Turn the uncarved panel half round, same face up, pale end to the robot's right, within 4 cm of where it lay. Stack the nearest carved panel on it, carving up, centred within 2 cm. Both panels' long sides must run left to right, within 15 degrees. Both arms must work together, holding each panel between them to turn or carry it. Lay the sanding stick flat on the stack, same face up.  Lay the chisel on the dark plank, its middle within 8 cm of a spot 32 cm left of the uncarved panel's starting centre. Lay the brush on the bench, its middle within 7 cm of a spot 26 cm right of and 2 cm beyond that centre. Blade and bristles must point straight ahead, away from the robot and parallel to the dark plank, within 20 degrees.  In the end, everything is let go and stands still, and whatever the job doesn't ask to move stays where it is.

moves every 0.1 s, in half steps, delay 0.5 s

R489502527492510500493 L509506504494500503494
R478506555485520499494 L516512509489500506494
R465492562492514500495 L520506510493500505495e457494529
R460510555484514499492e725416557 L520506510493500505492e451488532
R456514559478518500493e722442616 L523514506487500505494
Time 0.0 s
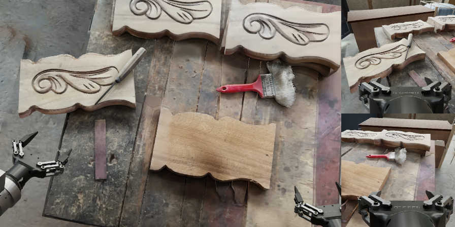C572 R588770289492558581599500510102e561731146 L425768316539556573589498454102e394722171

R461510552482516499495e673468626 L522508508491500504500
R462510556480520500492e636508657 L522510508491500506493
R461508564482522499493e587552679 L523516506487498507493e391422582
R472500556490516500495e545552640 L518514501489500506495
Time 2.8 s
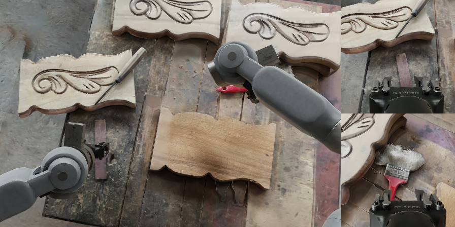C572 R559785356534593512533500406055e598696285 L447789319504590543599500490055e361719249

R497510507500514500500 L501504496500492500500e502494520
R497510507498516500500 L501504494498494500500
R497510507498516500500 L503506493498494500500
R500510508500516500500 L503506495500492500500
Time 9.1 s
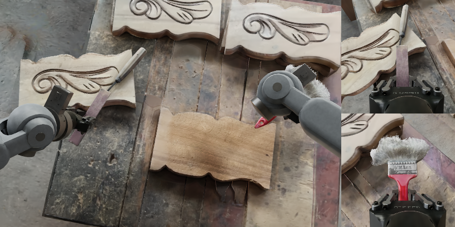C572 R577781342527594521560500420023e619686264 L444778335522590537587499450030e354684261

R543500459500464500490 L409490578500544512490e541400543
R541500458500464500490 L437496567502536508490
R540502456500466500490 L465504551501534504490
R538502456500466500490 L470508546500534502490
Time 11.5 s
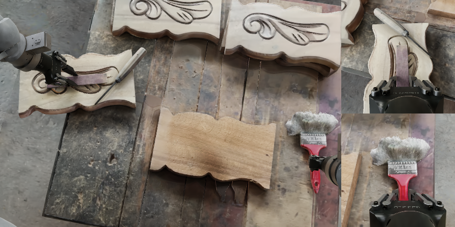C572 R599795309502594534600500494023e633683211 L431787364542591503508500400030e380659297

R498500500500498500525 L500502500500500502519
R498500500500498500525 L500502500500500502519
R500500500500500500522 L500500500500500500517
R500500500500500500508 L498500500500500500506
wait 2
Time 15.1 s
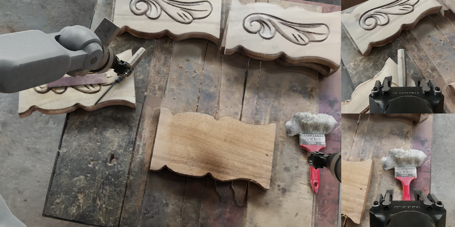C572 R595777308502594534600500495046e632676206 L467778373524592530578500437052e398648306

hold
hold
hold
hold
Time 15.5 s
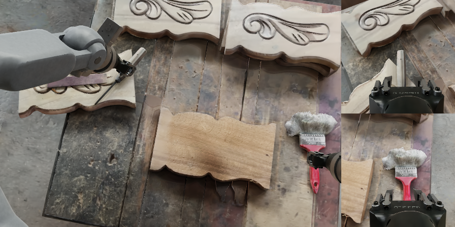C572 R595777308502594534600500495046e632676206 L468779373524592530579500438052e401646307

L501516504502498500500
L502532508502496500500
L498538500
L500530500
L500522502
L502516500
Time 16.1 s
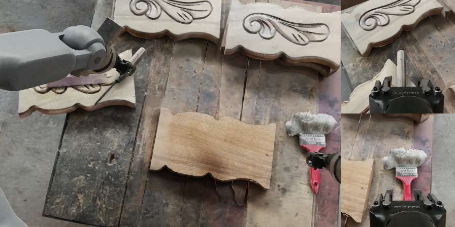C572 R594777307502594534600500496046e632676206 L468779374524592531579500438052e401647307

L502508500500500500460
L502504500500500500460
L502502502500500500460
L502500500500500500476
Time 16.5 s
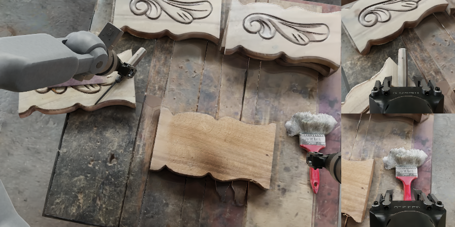C572 R594777307502594534600500496046e632676206 L468785374523592532580500440052e402650309

L502500500500500500477
L502500500500500500477
hold
L500490498
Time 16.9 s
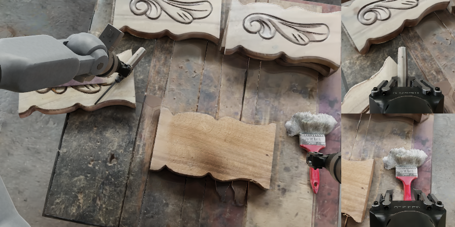C572 R594777307502594534600500496046e632676206 L468787374523592532580500440024e403651310

L500480498
L500470500
L500468500e502472489
L500478500e505480493
L498492500
hold
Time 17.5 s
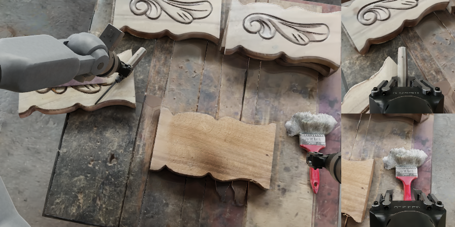C572 R594777307502594534600500496046e632676206 L468786374523592531580500440024e403650309

hold
hold
L495488487500516500490
L493476473500534500490
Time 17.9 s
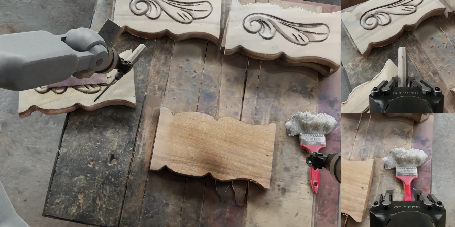C572 R594777307502594534600500496046e632676206 L469781374523592532580500440024e402647307

L490476467500538500490
L489480465500536500490
L489484465500536500490
L490486467500538500490
L490490467500538500490
L490490469500538500490
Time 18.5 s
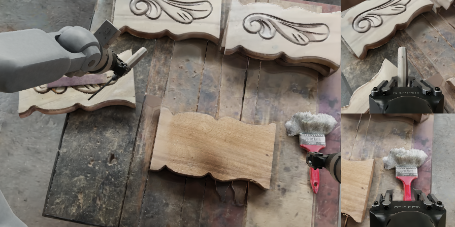C572 R594777307502594534600500496046e632676206 L468778371528592528569500428024e400645305

L490492469500538500490
L488492472500536500490
L488494470500536500490
L488494472500538500490
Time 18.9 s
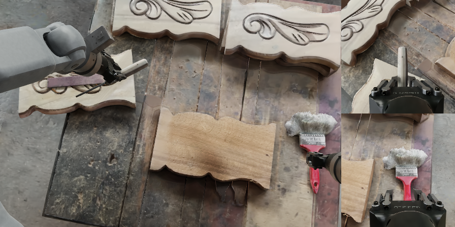C572 R594777307502594534600500496046e632676206 L466775363535592519547500412024e397641302

L490496471500538500490
L488498472500538500490e489506498
L488498470500538500490e487510498
L492498471500536500490
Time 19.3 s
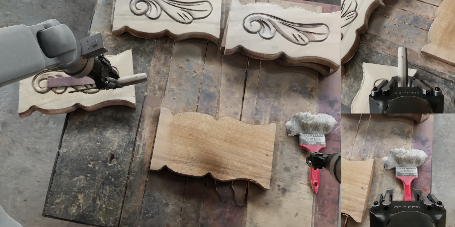C572 R594777307502594534600500496046e632676206 L464774356539592508520500402024e396639300

L494500471500538500490
L492502469500538500490
L490504469500538500490
L490504467500538500490e496508503
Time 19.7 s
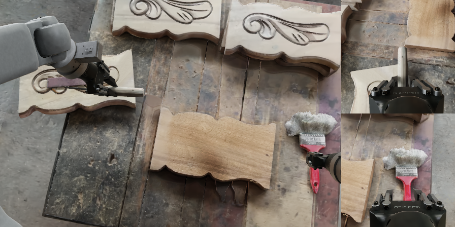C572 R594777307502594534600500496046e632676206 L462773349539592496492500400024e396639300

L490504467500538500490e494510503
L494504469500538500490
L494504469500538500490
L492504469500538500490
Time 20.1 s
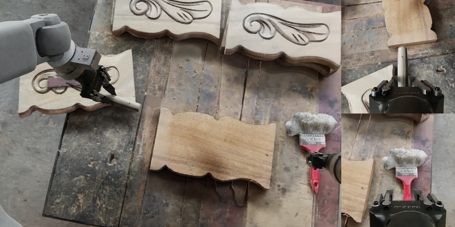C572 R594777307502594534600500496046e632676206 L460773343537592486465500406024e396640300

L492504467500538500490
L493504465500538500490e497510505
L493504465500538500490e493514505
L495506464498538498490
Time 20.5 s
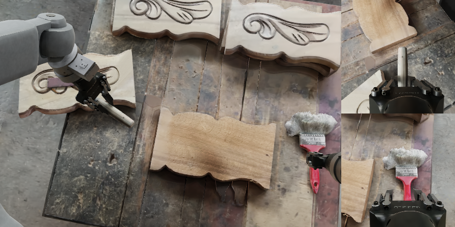C572 R594777307502594534600500496046e632676206 L458774336531592476440500420024e397641301

L495506464498540498490
L493506465500540500490
L495506464500538500490e486520503
L495508462500538498490e480528504
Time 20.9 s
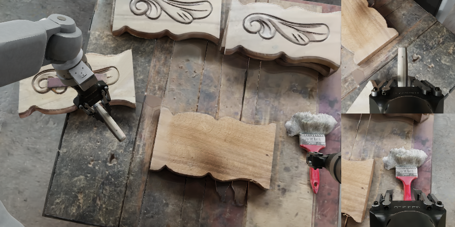C572 R594777307502594534600500496046e632676206 L456775330523592469420500439024e398641302

L495510462498538498490
L495510462498540500490
L495514464500540500490e491526508
L495518462500538498490e483534507
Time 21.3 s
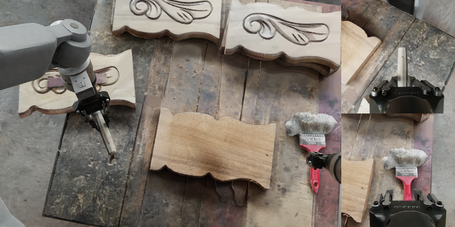C572 R594777307502594534600500496046e632676206 L454776323513592464407500464024e399643304

L498538466498530498490
L501548475498524498490
L500548480498518500490
L500536488500512500490e496540511
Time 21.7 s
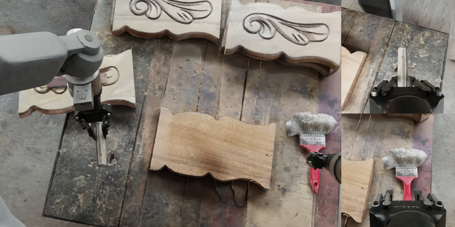C572 R594777307502594534600500496046e632676206 L452778317503592462400499492024e398646305

L501530494500506498490e491536506
L501526496
L502520500
L502516502
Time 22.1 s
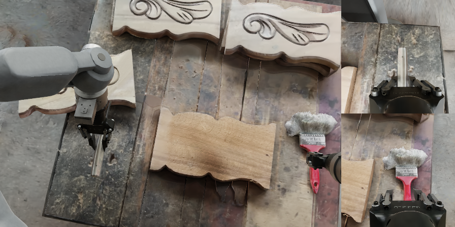C572 R594777307502594534600500496046e632676206 L450786311495592461401500512024e397653307

L502514502500502500490
L502514500
L502514500
L502514500
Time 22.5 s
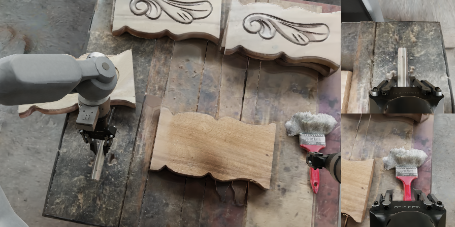C572 R594777307502594534600500496046e632676206 L450791310494592461401500517024e396659309

L502510502
L502506502
L502502502
L502502502
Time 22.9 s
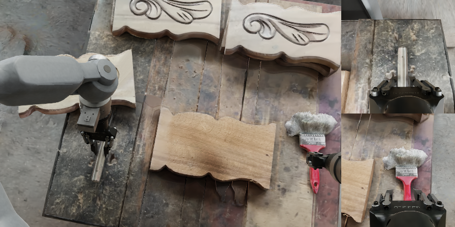C572 R594777307502594534600500496046e632676206 L450794309493592461402500517024e397661310

L502502502
hold
hold
hold
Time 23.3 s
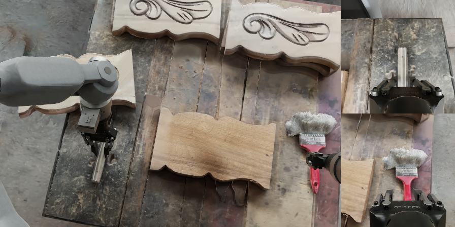C572 R594777307502594534600500496046e632676206 L450796309493592461402500517024e398662310

hold
L502502502502500500523
L502502502502500500523
L502500500500500500520
L502500498498500500507
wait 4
R471500497498508502508 L507470505502500500500
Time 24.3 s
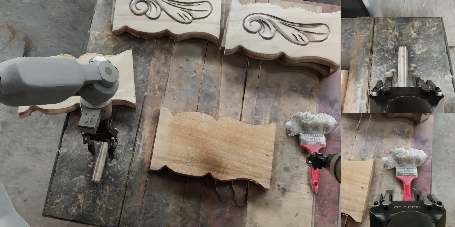C572 R594777307502594534600500496046e632675206 L450796310493592461402500517045e398662310

R442500495497518505508 L516442507
R450500493496510503506 L514452508
R450502493496508503511 L529466513503500495493e495490495
R440502493497516507509 L544464518505500495493e502494498
R429502491495516507507 L554460524507500495495
R429502491495516507511e490472573 L558468526507500495491
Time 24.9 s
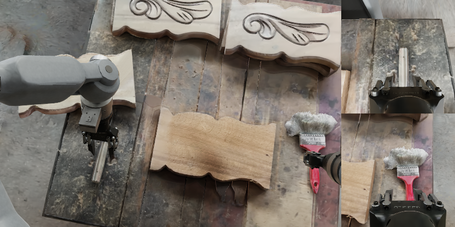C572 R591777307502594533599502490050e632673209 L451792310493592461401500517046e398660310

R429502493497516507510 L563478531507498493493
R429502493497516507507 L563482533507498493495e518510511
R429502491497516507511 L563486533507498493491e517518513
R427502494499516506509 L567492530507498493492
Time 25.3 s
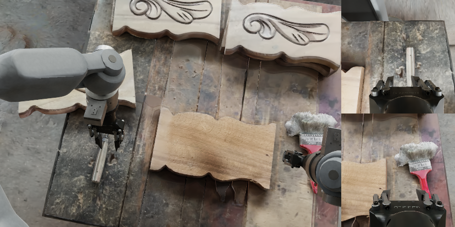C572 R580777306502595531598505479061e632666220 L458784313496593464401502517040e398657309

R427504492499514506507e487524561 L565494530507498495494
R427504492497514507510e489538559 L565494530505498493492
R423504492498516509509 L567496532505498493493e528524517
R426502494500514508506 L565498532507498495495e525528516
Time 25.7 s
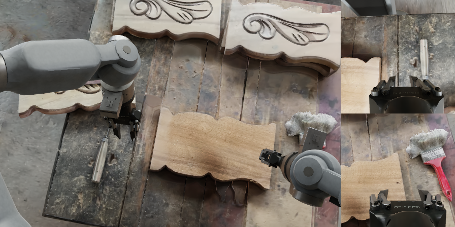C572 R566778304501596528593510466072e629663234 L470780319500595468402506516032e403656311

R427504494499514506509e481550559 L565500532507498495492
R426504494499514506508e480568557 L565500532505498495493
R422506495500514508506 L565500532505498495495
R424506494500512508507 L567502532505498495494e539528515
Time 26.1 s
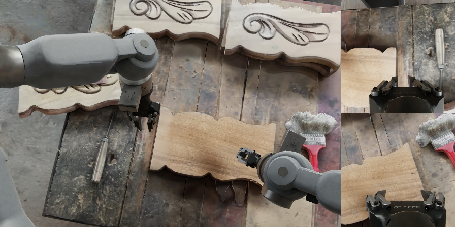C572 R552778303500596527588513454084e626666247 L483778324505596472402510516022e409658314

R426508496501510506506e464568556 L568504534503498495495e539534515
R431508499501510504500e465580550 L563506533503498495500
R426514498499506504500 L563508533
R427514504 L563514531
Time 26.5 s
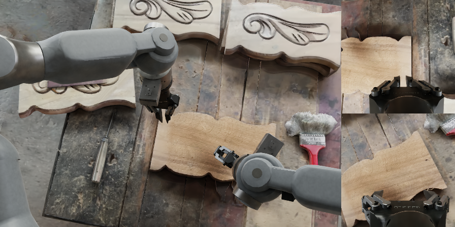C572 R538779302499596527581517444094e621675259 L496778330508597477402512515014e416662318

R438514506e453564542 L559514530e551542511
R458510506e473564517 L535508524e528540507
R467518500 L526514517500498500493
R472520503 L523520514500500500493
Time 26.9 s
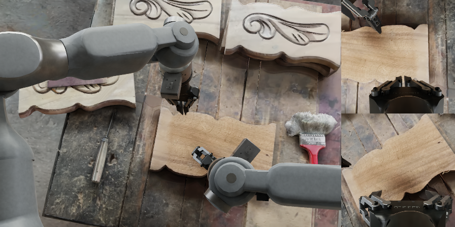C572 R524780301498596527576519438100e614686270 L510779336511597479402515515007e425667320

R476522503 L522522510
R482518503e485532505 L516518511e511534502
R486514503e490532500 L514514510e506536501
R486512501 L511512506
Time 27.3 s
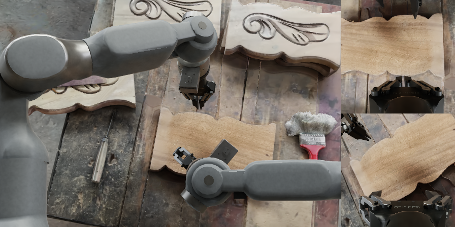C572 R514783301497596527576520438100e606696278 L519781341512597479402515515005e434673322

R488510502 L509508506
R491510504 L509508506
R491510504 L509508504
R491510504 L509510504e504526499
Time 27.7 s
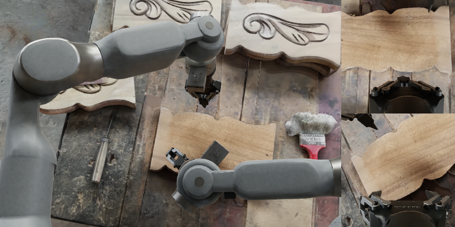C572 R510786301498596528576520438100e602700281 L523785342511597479402515515000e438678322

R493506503 L507508505e500526500
R496504503 L504504499
R501502504
hold
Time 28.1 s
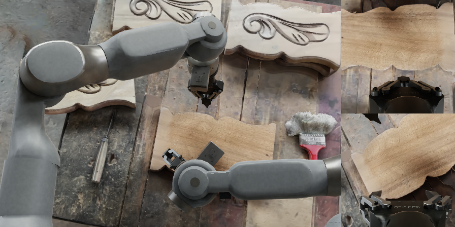C572 R508788301497596527576520438100e600703281 L525787343512597479402515515000e440681322

hold
hold
hold
hold
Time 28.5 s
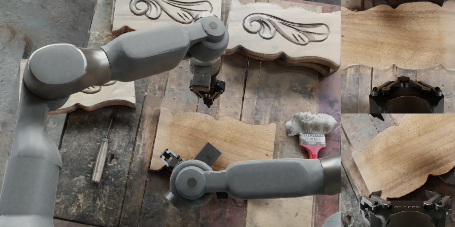C572 R507789301497596527576520438100e599704282 L526788344512597479402515515000e441684322

R500504500500502502500 L500504500
R502510500 L498510500
R504512497 L500514498
R504512499 L500514498
R502512500 L498514498
R500512502 L500514498e494520499
R500512500e502518491 L500514498e494524499
R500508500e502516491 L502510498
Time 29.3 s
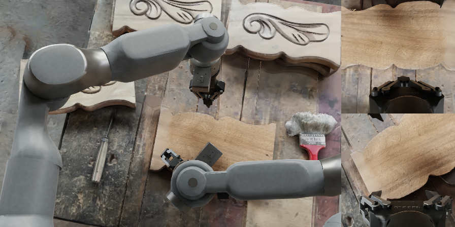C572 R507790302497596528575521438100e599705281 L526789344512597479402515515000e441685322

R500510498 L500508500
R499510504 L500510500
R501510504 L500512498
R500512502 L500514498
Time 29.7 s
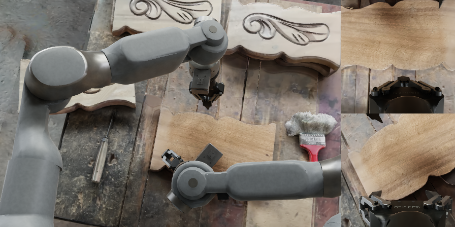C572 R507793302497596528575521437100e599706281 L526791343511597479402515515000e440687322

R500512500 L500514498
R500510500 L498512498
R500510500 L500512500
R500500500 L500500500
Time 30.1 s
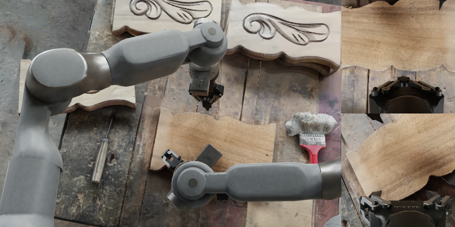C572 R507795302497596528575521437100e599708280 L526793343512597479402515515000e440689322

R500500500 L500500500
hold
hold
R501498506502500502500 L498498492
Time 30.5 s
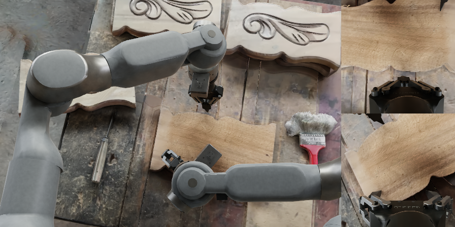C572 R507796303496596528575521437101e599709279 L526795343512597479402515515000e440690322

R503496514 L497496484
R503492526507500503500 L501498475498502498500
R499486537511500504500 L507502470494504499500
R500482543513500504500 L508506466494504499500
